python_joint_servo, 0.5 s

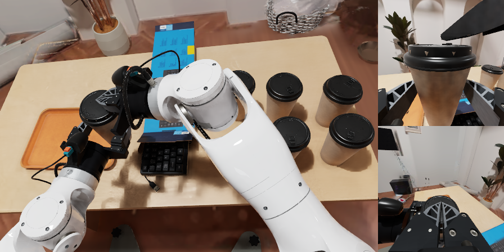R joints -54 -55 55 -103 36 35 44, 452 49 283, 23 92 -31, 97 -24 2, 3. L joints 98 -72 -57 -124 -15 24 34, 461 63 207, 98 -10 -15, -11 -99 -1, 75. Camera 138 -210 703, 51 15 -84, 7 -99 -13
right.servo_j([-0.943, -0.959, 0.966, -1.796, 0.621, 0.605, 0.773])
right.gripper.move(0.003)
left.servo_j([1.715, -1.261, -0.992, -2.157, -0.268, 0.413, 0.601])
left.gripper.move(0.075)

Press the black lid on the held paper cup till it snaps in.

right.servo_j([-0.948, -0.955, 0.962, -1.804, 0.622, 0.631, 0.760])
right.gripper.move(0.002)
left.servo_j([1.718, -1.258, -0.992, -2.159, -0.266, 0.401, 0.597])
left.gripper.move(0.065)
